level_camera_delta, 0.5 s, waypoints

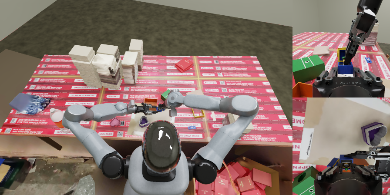R 85 1065 623, -27 91 33, -96 -24 -15, 19. L 76 1083 625, 95 28 13, 14 0 -99, 36. Camera 1192, -1 83 56, 100 2 0

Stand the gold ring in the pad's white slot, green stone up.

R499503498509502501488 L500500499500500500464
